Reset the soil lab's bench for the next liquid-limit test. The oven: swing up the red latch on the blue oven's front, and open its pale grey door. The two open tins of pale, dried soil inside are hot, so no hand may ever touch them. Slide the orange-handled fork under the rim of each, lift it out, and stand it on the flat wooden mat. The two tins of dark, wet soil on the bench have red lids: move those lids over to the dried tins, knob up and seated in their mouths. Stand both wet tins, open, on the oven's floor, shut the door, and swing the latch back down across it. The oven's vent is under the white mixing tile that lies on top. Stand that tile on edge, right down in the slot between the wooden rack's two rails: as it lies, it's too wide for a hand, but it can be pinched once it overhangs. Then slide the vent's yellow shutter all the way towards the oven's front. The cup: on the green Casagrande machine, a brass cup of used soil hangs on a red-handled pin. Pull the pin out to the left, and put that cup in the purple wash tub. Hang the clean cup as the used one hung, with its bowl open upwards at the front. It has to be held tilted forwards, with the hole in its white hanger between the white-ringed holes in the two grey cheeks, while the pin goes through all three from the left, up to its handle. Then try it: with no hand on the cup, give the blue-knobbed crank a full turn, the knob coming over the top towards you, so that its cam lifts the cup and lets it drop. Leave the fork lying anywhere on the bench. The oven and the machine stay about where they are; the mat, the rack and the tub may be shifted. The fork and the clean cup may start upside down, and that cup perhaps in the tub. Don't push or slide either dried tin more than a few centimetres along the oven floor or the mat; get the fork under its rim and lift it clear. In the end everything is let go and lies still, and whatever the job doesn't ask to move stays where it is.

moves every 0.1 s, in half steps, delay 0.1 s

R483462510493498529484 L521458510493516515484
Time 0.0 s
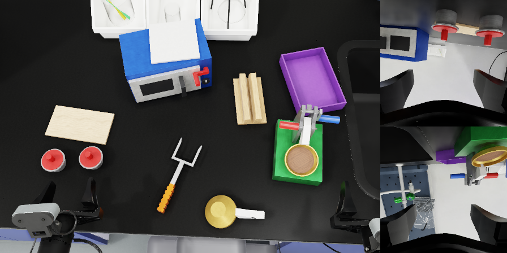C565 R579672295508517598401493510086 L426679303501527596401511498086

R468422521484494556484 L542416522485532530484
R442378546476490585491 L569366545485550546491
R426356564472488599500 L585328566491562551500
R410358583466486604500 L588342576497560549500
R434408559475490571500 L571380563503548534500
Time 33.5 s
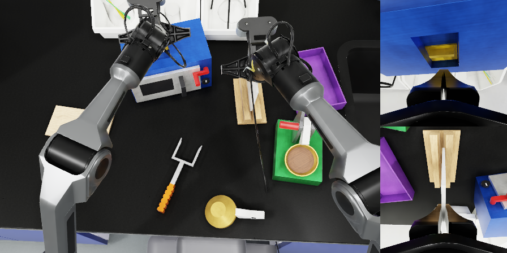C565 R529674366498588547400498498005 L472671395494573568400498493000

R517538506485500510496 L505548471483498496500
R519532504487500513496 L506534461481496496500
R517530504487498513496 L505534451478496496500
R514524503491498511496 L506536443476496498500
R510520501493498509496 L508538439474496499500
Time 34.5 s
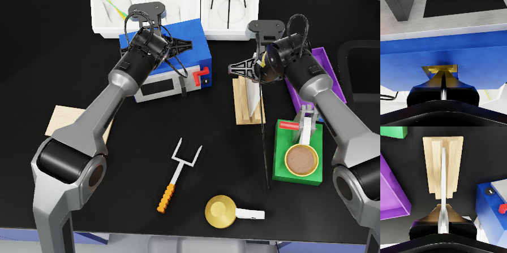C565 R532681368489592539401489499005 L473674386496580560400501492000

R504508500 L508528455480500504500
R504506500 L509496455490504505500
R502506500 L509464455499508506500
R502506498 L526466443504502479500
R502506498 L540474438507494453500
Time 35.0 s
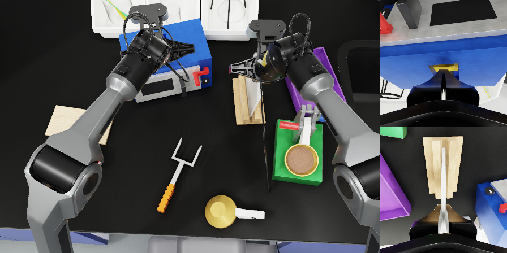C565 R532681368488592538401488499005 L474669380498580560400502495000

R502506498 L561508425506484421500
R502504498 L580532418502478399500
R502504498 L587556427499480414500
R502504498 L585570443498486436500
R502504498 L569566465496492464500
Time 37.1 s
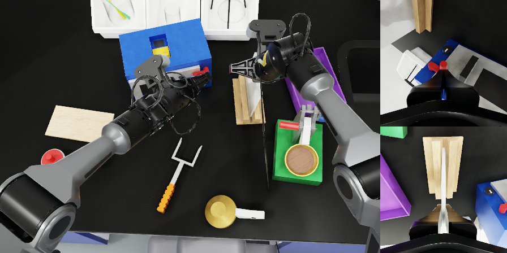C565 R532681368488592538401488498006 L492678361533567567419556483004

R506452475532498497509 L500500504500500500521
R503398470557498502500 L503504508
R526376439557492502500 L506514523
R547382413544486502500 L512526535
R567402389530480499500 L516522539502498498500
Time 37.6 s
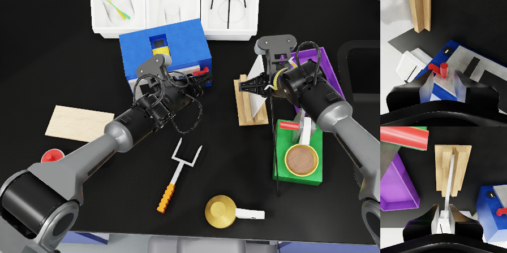C565 R538675357491585552400495492015 L494680363533567566419556483029

R576418378522478496500 L516514539
R561438367516478498500 L519484530506498495500
R544456359512480503500 L522462522506500495500
R524478357507482505500 L523450514
R510494360505486506500 L529446509
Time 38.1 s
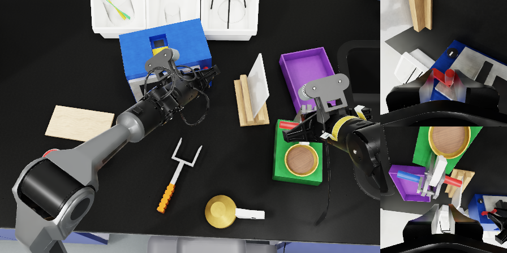C565 R554663327486580558403502475015 L497682368532568567419555482029

R498500400503492508500 L545446509506502495500
R493500434501496508500 L559448508507504493500
R487498475501498508500 L567456507509506489500
R484496498501500508500 L553474505505502491500
R483496510501500508500 L528488481
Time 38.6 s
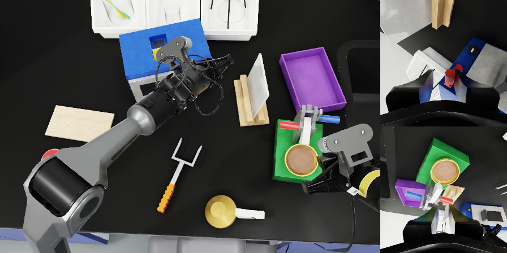C565 R557664307483579559405503469015 L505676370533566567419556485029

R481494514501502508500 L516490456500498498500
R482494516499502508500 L479494448492500523500
R482494516499502510500 L443496452487500546500
R485494516501504508500 L397504472477502573500
R489492513501504506500 L370508487469500590500
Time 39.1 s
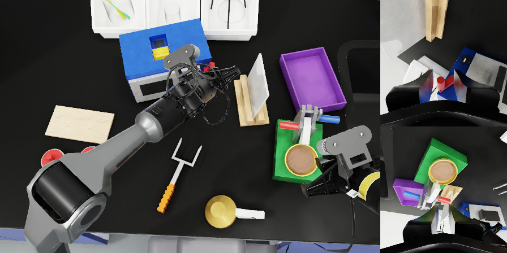C565 R556663306481579558405502468015 L504678363524574563412544481029

R493492513 L385506494472500577500
R499494508 L403512496476498561500
R500498504 L436510498486496538500
L456504500494496523500
L466498501499496512500
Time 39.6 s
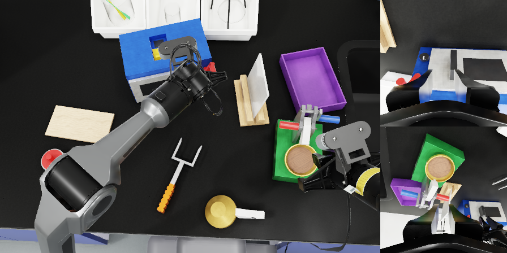C565 R555663308480578559405499470015 L491679361495587550402505481029

L468496503501496510500
L468496503501496510500
L470496503501496510500
L474496501501496508500
L480498500501496506500
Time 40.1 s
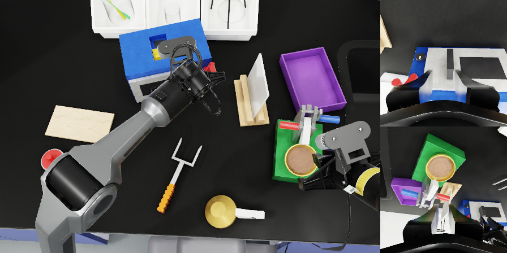C565 R555662308481578559405499469015 L489679362492586550402502481029

L488496499
L494496499
hold
hold
hold
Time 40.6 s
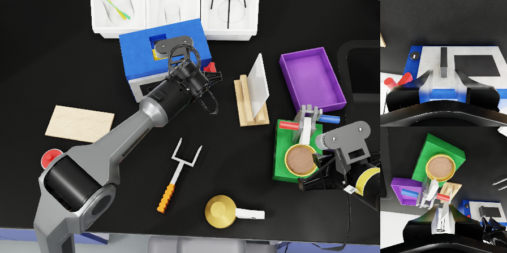C565 R555662308481578559405499469015 L487679361490586550402500480029

hold
L500506504500500500510
L501512506500500500510
L499526514500500500506
L498540524
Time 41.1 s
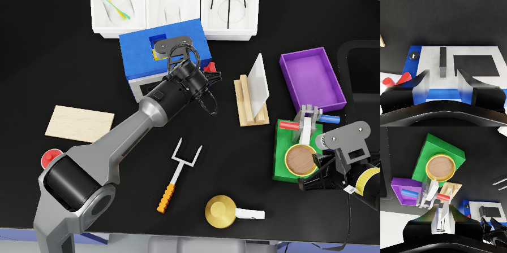C565 R555662308481578559405499470015 L487679362489586550402500479038

L501550530
L501554530
L504542524
L506530518
L507518511
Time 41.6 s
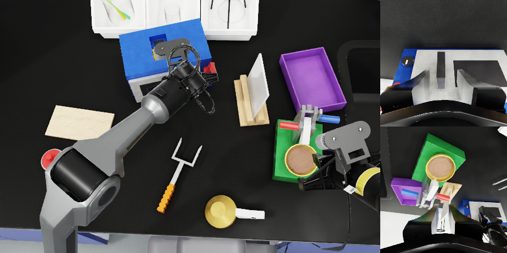C565 R555662308481578559405499470015 L485686366489586549402499479039

L507512507
L507508505
L506508503
L506508503
L506508503
L504506504
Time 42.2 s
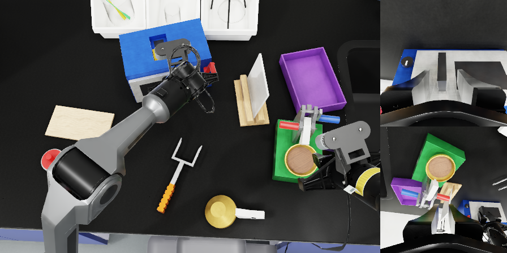C565 R555663308481578559405499470015 L486687367489586550402500479039

L504504502
hold
hold
hold
hold
L500500500500500500468
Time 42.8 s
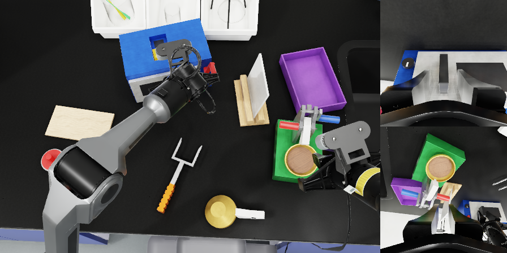C565 R555663308481578559405499470015 L486688367489586550402500480039

L500500500500500500468
L500500498500502500480
hold
L501504470494526499500
L500510442490552499500
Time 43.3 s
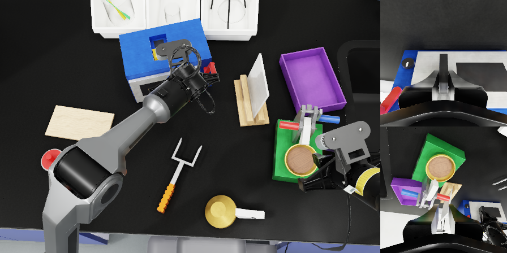C565 R555663308481578559405499470015 L486688367490586550402500481012

L494510422486570499490
L488512417484574500490
L476512420482576504490
L468512421481576506490
L458512426479576508490
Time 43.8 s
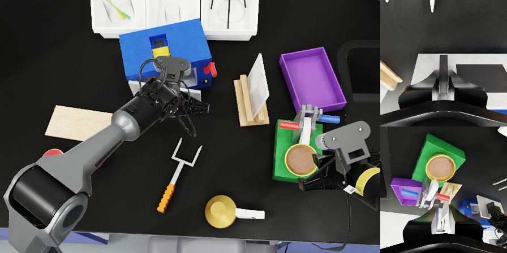C565 R555663308481578559405499470015 L483688352511590542403499526012

L450512427479578510490
L441512432482578516490
L433512436484580520490
L426512445486580523490
L419512450489582527490
